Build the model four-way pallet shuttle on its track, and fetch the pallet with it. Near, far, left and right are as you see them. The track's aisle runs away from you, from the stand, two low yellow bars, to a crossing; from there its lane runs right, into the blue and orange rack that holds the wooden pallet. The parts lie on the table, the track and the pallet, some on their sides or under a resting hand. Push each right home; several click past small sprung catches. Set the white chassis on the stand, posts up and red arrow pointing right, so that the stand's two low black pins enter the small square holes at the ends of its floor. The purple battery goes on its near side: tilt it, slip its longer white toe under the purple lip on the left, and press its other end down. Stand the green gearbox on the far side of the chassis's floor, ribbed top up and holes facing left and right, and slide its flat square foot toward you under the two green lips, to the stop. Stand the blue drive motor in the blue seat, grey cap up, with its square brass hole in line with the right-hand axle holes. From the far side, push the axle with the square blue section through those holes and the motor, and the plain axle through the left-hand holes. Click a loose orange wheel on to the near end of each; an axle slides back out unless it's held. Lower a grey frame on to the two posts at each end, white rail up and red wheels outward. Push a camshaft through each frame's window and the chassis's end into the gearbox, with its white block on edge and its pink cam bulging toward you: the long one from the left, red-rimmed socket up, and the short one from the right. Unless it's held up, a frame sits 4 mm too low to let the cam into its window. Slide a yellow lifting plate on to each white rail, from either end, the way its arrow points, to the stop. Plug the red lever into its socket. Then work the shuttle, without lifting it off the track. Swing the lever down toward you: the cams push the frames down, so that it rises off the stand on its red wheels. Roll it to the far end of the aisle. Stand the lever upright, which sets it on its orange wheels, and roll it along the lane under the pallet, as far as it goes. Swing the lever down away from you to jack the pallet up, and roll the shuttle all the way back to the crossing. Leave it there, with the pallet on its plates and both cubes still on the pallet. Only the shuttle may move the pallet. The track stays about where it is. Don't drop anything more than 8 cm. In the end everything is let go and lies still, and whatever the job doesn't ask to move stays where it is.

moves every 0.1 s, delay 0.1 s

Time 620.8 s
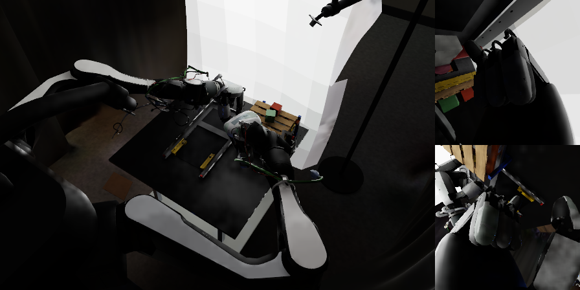C550 R518697402467594491527500404052 L514718461558569458554506584044

L502503497500501500460
L502501498500501500460
L501501498500500500468
L501501499500500500477
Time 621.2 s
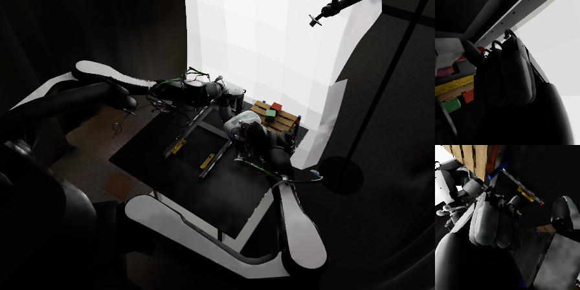C550 R518697402467594491527500404052 L515719460558569457555506583027

L501500498500500499477
L501501498500500500477
L501501498
L501500498
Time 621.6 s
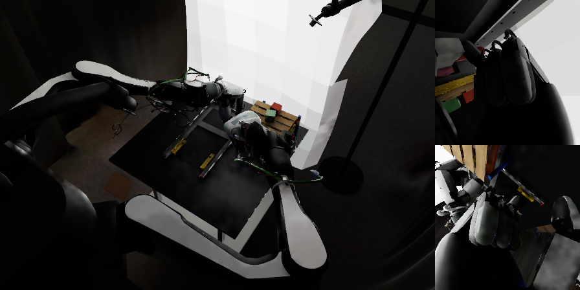C550 R518697402467594491527500404052 L515719460558569457555505584027

L501500498
L502500498
L501500498
L501501498
L501501498
L501500498
L501500498
L501500498
L501500498
L501501498
hold
hold
L501500498
L501500498
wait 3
L498500500
L495500501
L495500502
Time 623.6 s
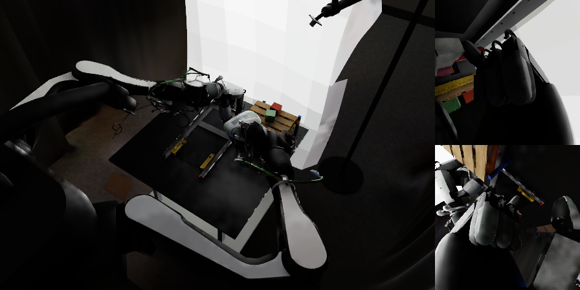C550 R518697402467594491527500404052 L514719460558569458554505584027

L494500503
L493500504
L493500504
L493500505
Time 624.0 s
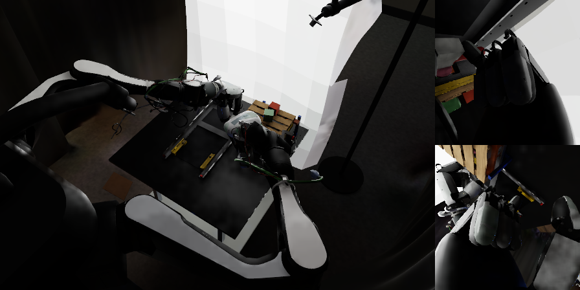C550 R518697402467594491527500404052 L513719461558569458554506584027

L492500506
L492500506
L491500506
L491500506
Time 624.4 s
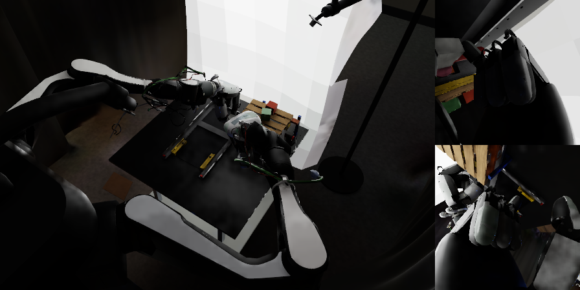C550 R518697402467594491527500404052 L511719462558569458554506584027

L491500506
L492500506
L491500506
L492500506
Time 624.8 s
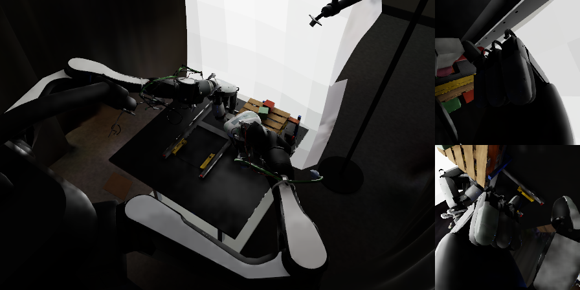C550 R518697402467594491527500404052 L508719463558569457554506584027

L491500506
L491500506
L491500507
L491500507
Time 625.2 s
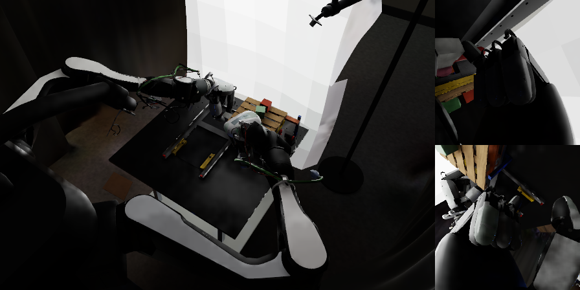C550 R518697402467594491527500404052 L506719465558569457554506584027

L491500506
L492500506
L491500507
L491500507
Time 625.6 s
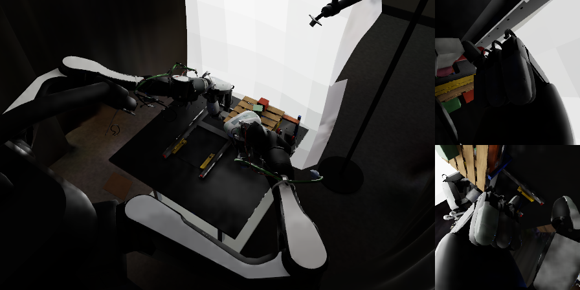C550 R518697402467594491527500404052 L504719466558569457555506584027

L491500506
L491500506
L491500507
L491500507
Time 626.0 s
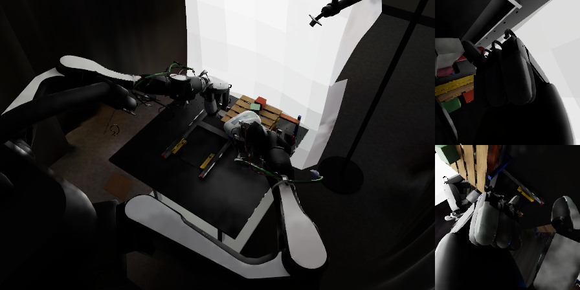C550 R518697402467594491527500404052 L502719467558569457555506583027

L491500507
L490500507
L491500506
L490500506
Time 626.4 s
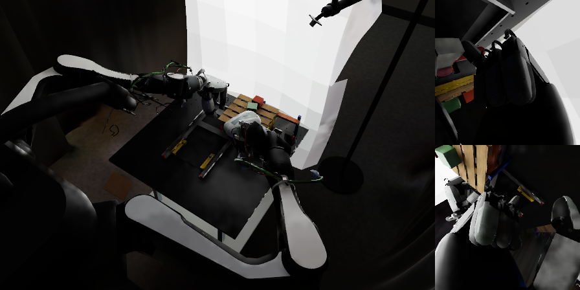C550 R518697402467594491527500404052 L500719469558569457555506583027

L490500507
L491500507
L491500507
L491500506
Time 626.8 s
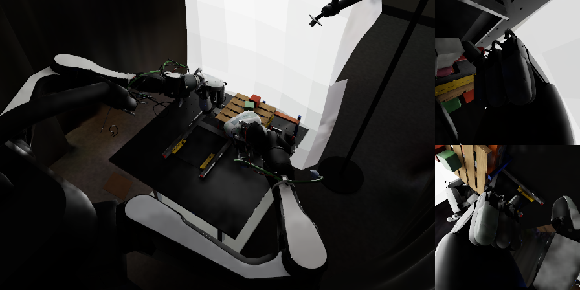C550 R518697402467594491527500404052 L498719470558569457555506583027

L491500506
L490500506
L490500507
L490500507
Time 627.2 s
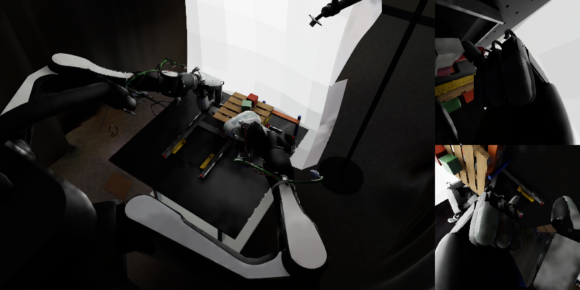C550 R518697402467594491527500404052 L495719472558569457555506583027

L493500505
L496500504
L497500502
L497500502
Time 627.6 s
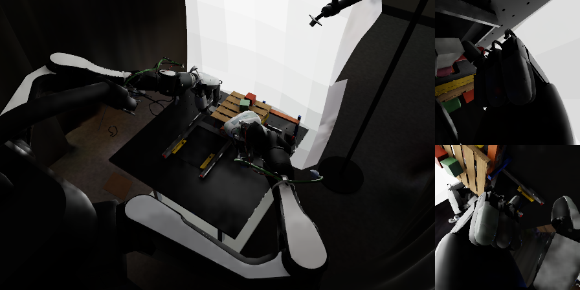C550 R518697402467594491527500404052 L494719472558569457555506583027

L497500502
L497500502
L497500502
L497500502
L497500502
L498500502
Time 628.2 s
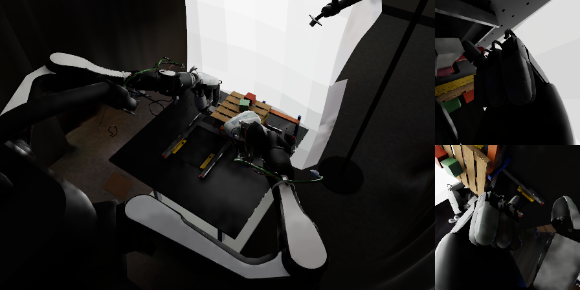C550 R518697402467594491527500404052 L494719472558569457555506584027

L499500502
hold
hold
L498500501
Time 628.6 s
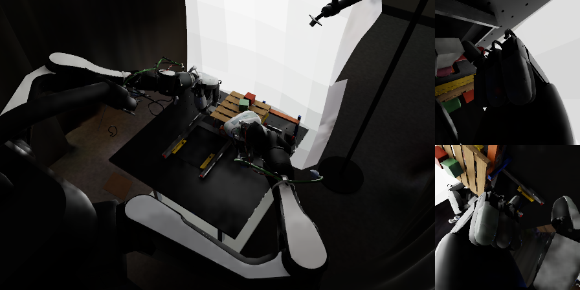C550 R518697402467594491527500404052 L494719473558569457555506584027

L495500503
L493500505
L492500506
L492500506
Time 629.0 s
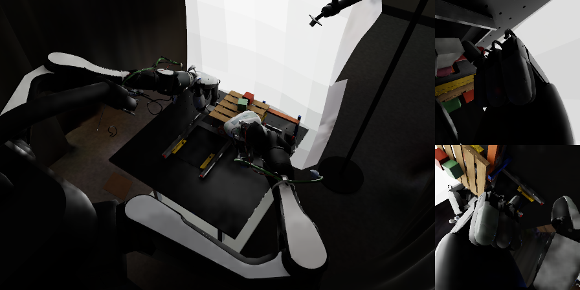C550 R518697402467594491527500404052 L492719474558569457555506583027

L493500505
L493500505
L492500505
L493500505
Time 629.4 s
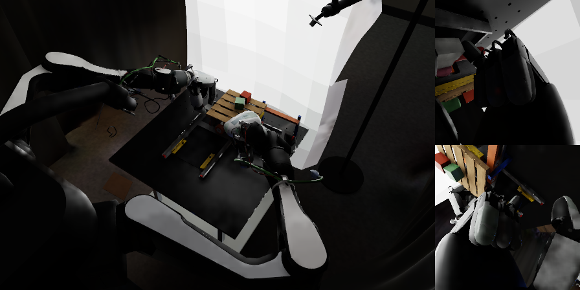C550 R518697402467594491527500404052 L490719475558569457555506583027

L492500505
L492500505
L493500505
L493500505
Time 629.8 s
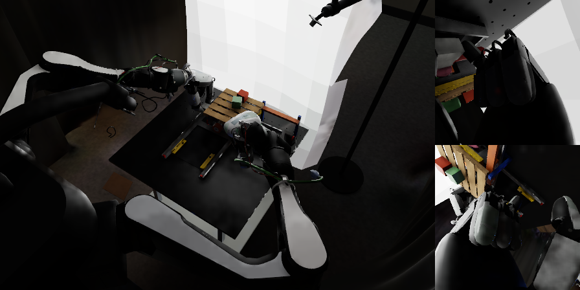C550 R518697402467594491527500404052 L488719477558569457555506583027

L493500505
L493500505
L492500506
L492500506
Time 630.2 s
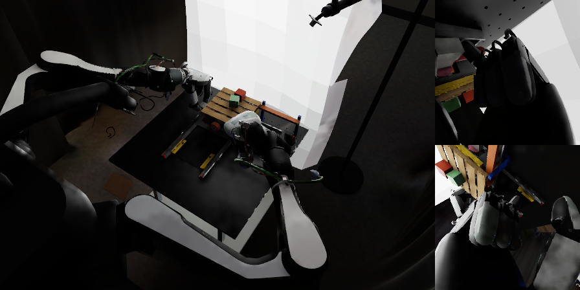C550 R518697402467594491527500404052 L485719478558569457555506583027

L493500505
L493500505
L493500505
L493500505
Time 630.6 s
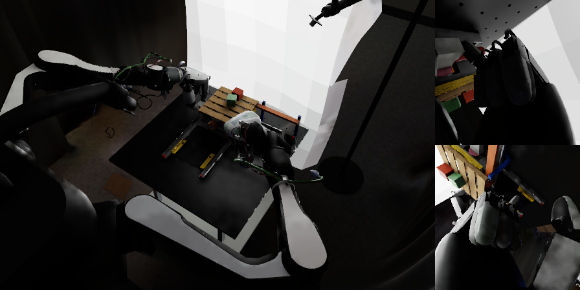C550 R518697402467594491527500404052 L483719479558569457555506583027

L492500505
L492500505
L493500505
L493500505
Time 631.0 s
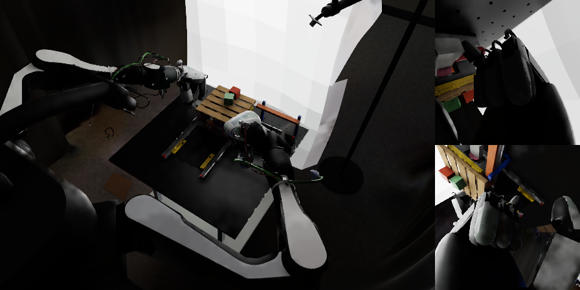C550 R518697402467594491527500404052 L481719481558569457555506584027

L493500505
L493500506
L492500506
L492500506
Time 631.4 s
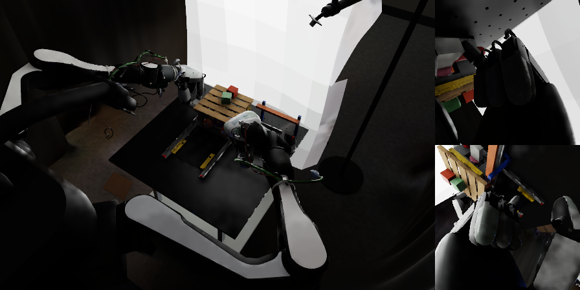C550 R518697402467594491527500404052 L479719482558569457555506583027

L492500506
L492500506
L492500506
L490500507
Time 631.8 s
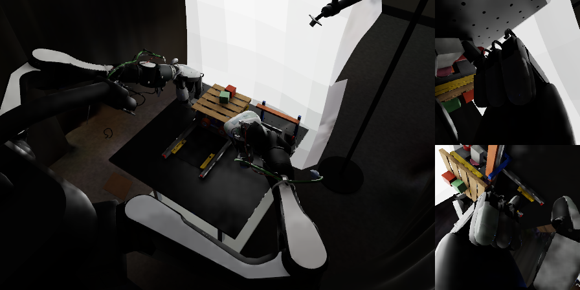C550 R518697402467594491527500404052 L478719482558569456556506583027

L488500509
L500500500500500500490
L500500500
hold
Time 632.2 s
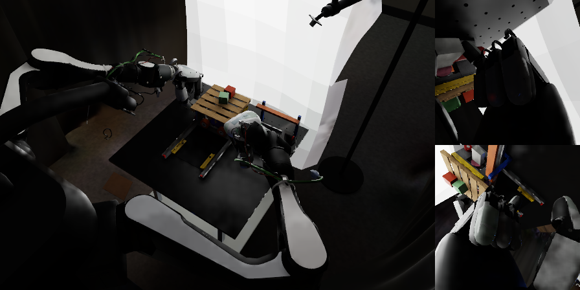C550 R518697402467594491527500404052 L477719482558568455556506582027

hold
L499500502
L499500500
L500501498500498500490
L500501498500497500490
L500501497500496500490
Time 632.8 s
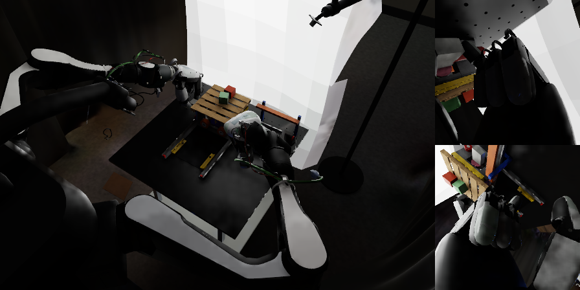C550 R518697402467594491527500404052 L477719482559568456555506583027

L500501496500495500490
L499501496500495501490
L498501496500495501490
L498501496500495500490
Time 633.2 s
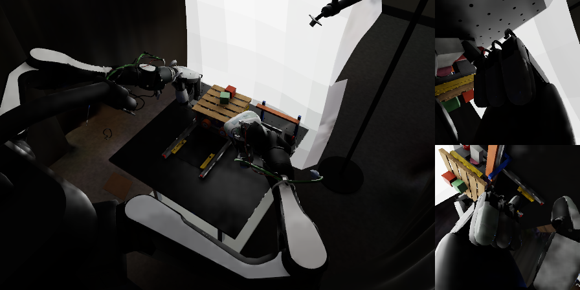C550 R518697402467594491527500404052 L477719480561568460550506587027

L498501498500497500490
hold
hold
hold
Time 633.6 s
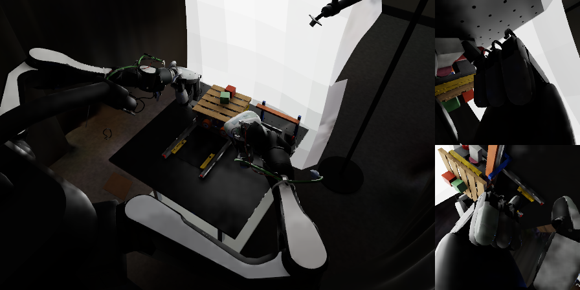C550 R518697402467594491527500404052 L477719480562568462548506588027

L500499500
L500498501
L501498503500501500490
L502498505500503500490
L503498506500504500490
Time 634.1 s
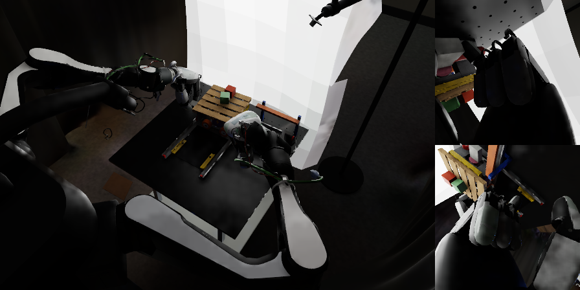C550 R518697402467594491527500404052 L477719480561568460549507587027

L503498506500504499490
L504499506500504499490
L504499506500504500490
L503499507500503500490
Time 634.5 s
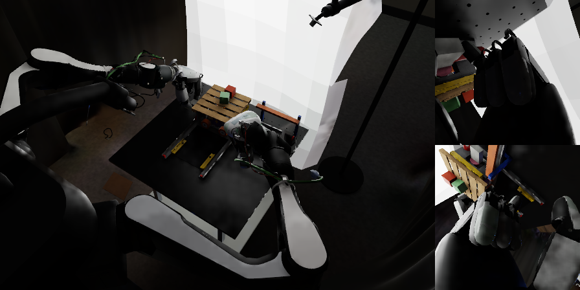C550 R518697402467594491527500404052 L478719482559568456554507584027

L503499506500503499490
L501499505
L500499504
L498499504
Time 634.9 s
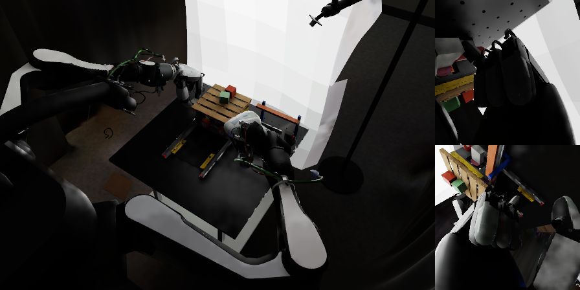C550 R518697402467594491527500404052 L478719483558568455557507582027

L497499505
L497499504
L497499504
L497499504
